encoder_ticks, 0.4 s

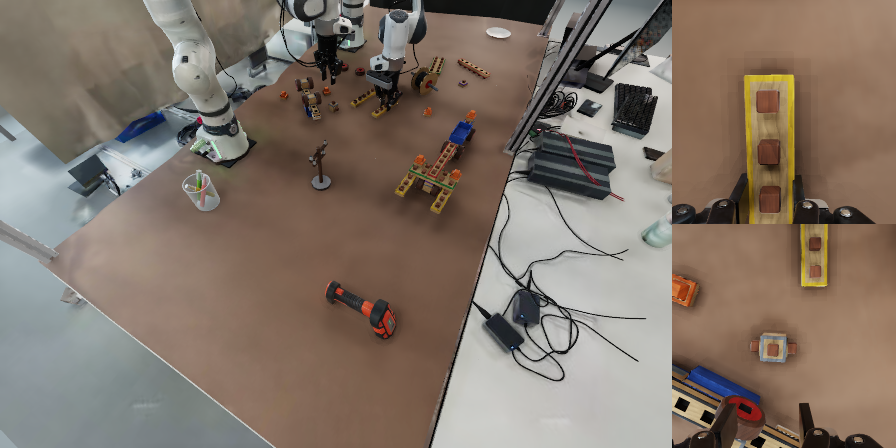R joints 40 -2 21 -141 1 139 -16, 224 -115 154, 0 -1 -100, 97 -23 0, 48. L joints -34 43 -18 -99 19 139 43, 436 22 19, 0 -1 -100, -97 24 0, 32. Camera 821 -1087 765, -29 48 -83, 87 49 -2
2502,2022,2286,439,2058,3629,1866,48,1662,2537,1845,925,2263,3632,2540,32

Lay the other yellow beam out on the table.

2502,2022,2286,439,2058,3628,1866,47,1663,2539,1844,929,2262,3630,2541,0
